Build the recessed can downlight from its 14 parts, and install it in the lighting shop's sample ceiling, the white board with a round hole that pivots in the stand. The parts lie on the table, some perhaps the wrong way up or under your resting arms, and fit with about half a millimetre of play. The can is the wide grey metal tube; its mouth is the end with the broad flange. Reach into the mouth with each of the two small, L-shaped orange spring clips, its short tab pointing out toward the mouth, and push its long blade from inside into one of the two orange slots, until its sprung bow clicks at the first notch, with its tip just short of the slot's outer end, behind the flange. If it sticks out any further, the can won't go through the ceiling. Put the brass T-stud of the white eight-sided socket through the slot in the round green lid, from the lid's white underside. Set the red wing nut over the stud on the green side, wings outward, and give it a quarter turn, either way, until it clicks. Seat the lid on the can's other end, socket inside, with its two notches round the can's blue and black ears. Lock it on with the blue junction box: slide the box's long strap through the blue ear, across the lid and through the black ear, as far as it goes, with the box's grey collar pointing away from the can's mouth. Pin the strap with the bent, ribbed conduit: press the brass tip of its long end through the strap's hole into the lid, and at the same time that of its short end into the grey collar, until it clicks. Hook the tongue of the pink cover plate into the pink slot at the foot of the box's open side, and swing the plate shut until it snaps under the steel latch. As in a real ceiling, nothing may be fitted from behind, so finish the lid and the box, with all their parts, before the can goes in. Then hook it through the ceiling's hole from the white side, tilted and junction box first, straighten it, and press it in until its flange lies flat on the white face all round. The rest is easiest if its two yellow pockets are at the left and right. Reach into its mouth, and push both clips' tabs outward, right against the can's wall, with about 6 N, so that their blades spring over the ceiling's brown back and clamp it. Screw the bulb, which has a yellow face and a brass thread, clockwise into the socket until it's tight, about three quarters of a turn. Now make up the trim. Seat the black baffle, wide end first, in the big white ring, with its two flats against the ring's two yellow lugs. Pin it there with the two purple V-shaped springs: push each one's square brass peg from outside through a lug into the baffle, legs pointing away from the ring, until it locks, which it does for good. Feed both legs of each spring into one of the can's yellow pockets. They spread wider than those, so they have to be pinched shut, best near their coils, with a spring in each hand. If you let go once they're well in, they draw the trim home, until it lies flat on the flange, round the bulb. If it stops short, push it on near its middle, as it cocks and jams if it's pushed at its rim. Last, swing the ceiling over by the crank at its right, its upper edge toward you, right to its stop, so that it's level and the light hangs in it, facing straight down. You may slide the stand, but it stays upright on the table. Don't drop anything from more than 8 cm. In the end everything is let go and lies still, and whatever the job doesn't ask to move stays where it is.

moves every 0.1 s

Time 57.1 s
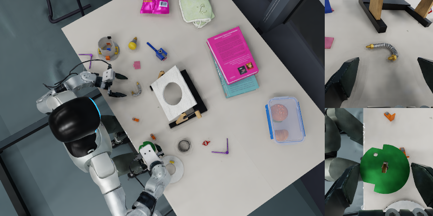C576 R486792277465570563587498550071e477741213 L463798347592537492500480402084e383775322

hold
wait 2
R500500499
R501500498
R501500498
R502500498
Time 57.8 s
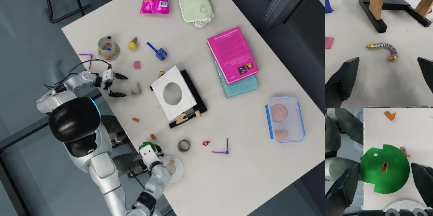C576 R486792277465570563587498550071e477741213 L463798347592537492500480402084e383775322

R501500499
hold
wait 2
R501499498
R501499497
R501499497
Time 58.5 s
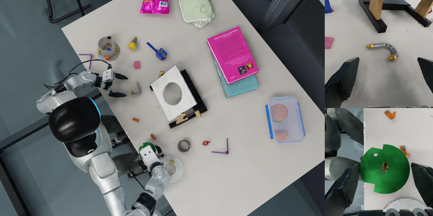C576 R486792276465570563587498550071e476741213 L463798347592537492500480402084e383775322

hold
hold
hold
hold
hold
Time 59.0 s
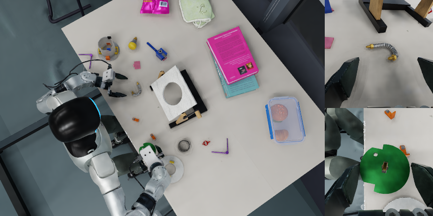C576 R486792276465570563587498550071e476741213 L463798347592537492500480402084e383775322

hold
R500500500
R500501500
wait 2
R500502501
R500504501
R500506500
R500507499
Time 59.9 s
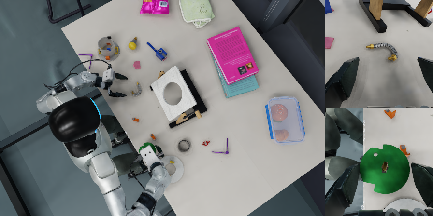C576 R486793276465569563587498550071e476742213 L463798347592537492500480402084e383775322

R500504499
R500504498
R500504497
R500504497
R500504497
R500504497
R500504497
R500504497
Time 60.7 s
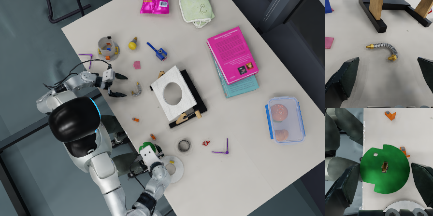C576 R486793277465568564586497551071e476742213 L463798347592537492500480402084e383775322

R500503498
R499503498
R499503498
R499503498
R500503498
R500499498
R500494498
R500490498
R500487501
R500487504
R500490506503500499490
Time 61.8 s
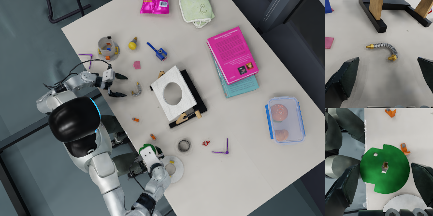C576 R486791275466571562587500549071e476739213 L463798347592537492500480402084e383775322

R505494495
R511495485
R515495481503499499490
R515494484503499498490
R513495487503499498490
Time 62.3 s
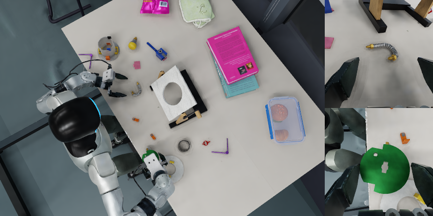C576 R490791267465570562588501548071e474739212 L463798347592537492500480402084e383775322

R508495493502499498490
R507496495502499498490
R506496495502498498490
R507496495503499498490
R506496495503499498490
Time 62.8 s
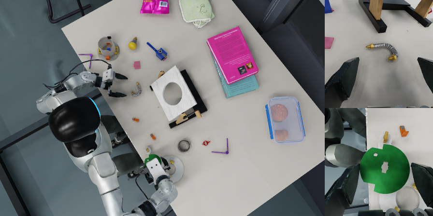C576 R493791263465570562587500548071e473740211 L463798347592537492500480402084e383775322

R506495496
R506495496
R506496497
R505495499
R503495502
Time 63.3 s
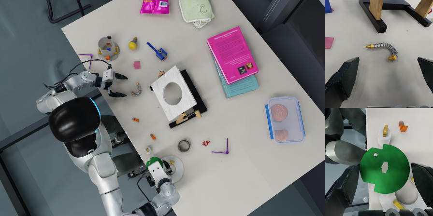C576 R494791261466571562587500549071e473740211 L463798347592537492500480402084e383775322

R502496503
R502496503
R502496503
R501496503
R501496503
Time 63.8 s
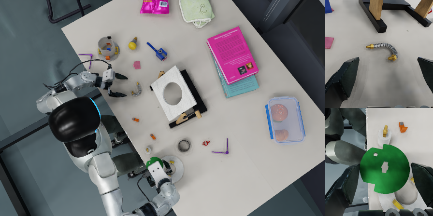C576 R494791261466570562587499549071e473741211 L463798347592537492500480402084e383775322

R501496503
R501498502
hold
hold
hold
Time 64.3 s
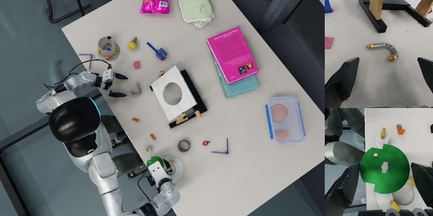C576 R495790261466570563587498549071e473740211 L463798347592537492500480402084e383775322

hold
R494501510
R488501521
R484502526
R485503523499499500490
R489503518
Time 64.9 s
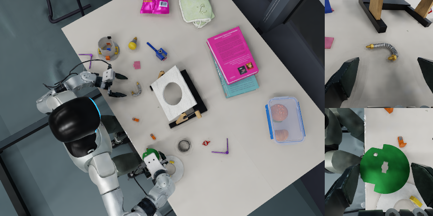C576 R490790270465569564587498550071e474739212 L463798347592537492500480402084e383775322

R491502515
R492503512
R492503510
R494503507
R495502506498499500490
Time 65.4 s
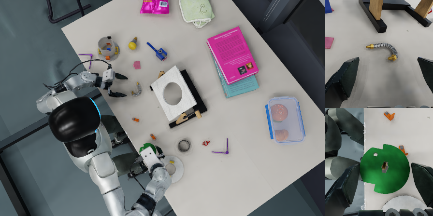C576 R487790275465569564587498550071e476740213 L463798347592537492500480402084e383775322

R496502506
R496502505
R497504502
R499506501
R500505500
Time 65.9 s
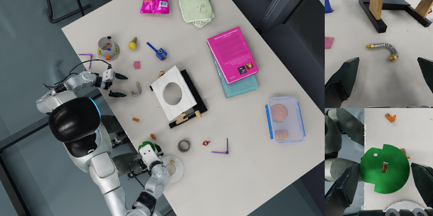C576 R486791277464569563586499551071e477740213 L463798347592537492500480402084e383775322

R500504499
R501502499
R501502499
hold
hold
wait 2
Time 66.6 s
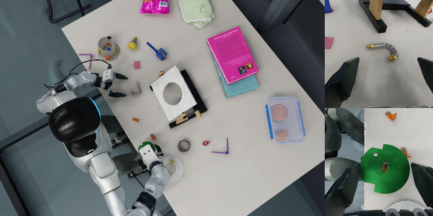C576 R486792277465570562586499551071e477741213 L463798347592537492500480402084e383775322

hold
hold
R501500499
R502500499
R502499499
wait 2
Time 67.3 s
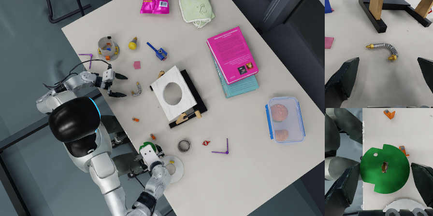C576 R487792277465570562587498550071e477741213 L463798347592537492500480402084e383775322

hold
R500499498
R500499495
R500499496
R500499498
hold
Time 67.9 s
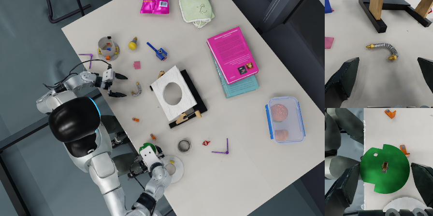C576 R487792276465570563587498550071e476741213 L463798347592537492500480402084e383775322

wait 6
R500502500
R500504500
R500505500
R499506500
R499504500
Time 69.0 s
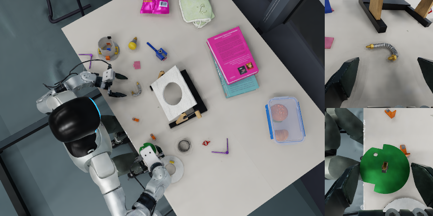C576 R487793276465569563586498550071e476741213 L463798347592537492500480402084e383775322

R499504499
R500504498
R500504498
R500504498
R500504498
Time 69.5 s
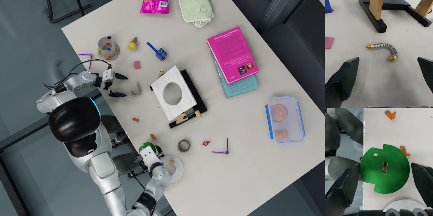C576 R486792276465569564586497551071e476742213 L463798347592537492500480402084e383775322

R500504498
R500504497
R499504497
R499503497
R500504497
R500503498
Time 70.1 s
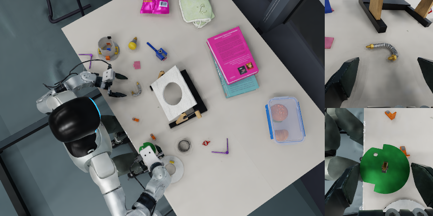C576 R486792276465569564586497551071e476742213 L463798347592537492500480402084e383775322

R500503498
R500503498
R499503498
R499499498
R499495497
R499491498
